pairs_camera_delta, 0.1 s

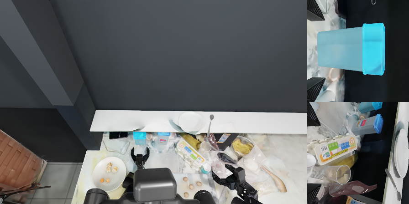R 420 434 1017, -34 -21 92, 92 -30 27, 103. L -112 381 1320, -6 -58 81, 100 -2 6, 103. Camera 1303, 3 -65 -76

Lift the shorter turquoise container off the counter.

L: position x=-1 y=-17 z=+27 rotation rx=+0.4 ry=+0.0 rz=+0.2
